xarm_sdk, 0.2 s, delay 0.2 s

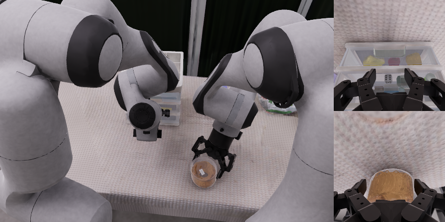R 287 -92 22, -50 29 -82, -50 -86 1, 85. L 472 119 87, 67 4 -75, -5 100 0, 53. Camera -208 3 911, 64 6 -77, 10 -100 1
right.set_servo_cartesian([287.0, -92.1, 21.9, 179.6, 35.3, -30.4])
right.set_gripper_position(848)
left.set_servo_cartesian([471.6, 118.6, 86.7, 179.7, 41.8, -177.4])
left.set_gripper_position(532)

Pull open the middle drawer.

right.set_servo_cartesian([287.3, -92.3, 21.9, 179.7, 35.4, -30.3])
right.set_gripper_position(850)
left.set_servo_cartesian([455.3, 117.8, 88.0, 179.7, 41.9, -177.5])
left.set_gripper_position(536)
